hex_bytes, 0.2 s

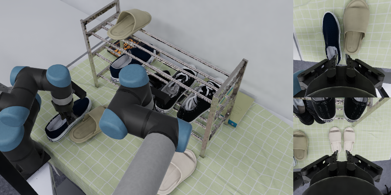R 11 804 496, 16 99 0, 77 -13 -62, 28. L -335 948 654, -14 99 5, 77 14 -62, 28. Camera 1065, 0 78 63, 100 0 0

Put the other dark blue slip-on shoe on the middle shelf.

800800800800800800AA97C47F27E58147E17F5AB5
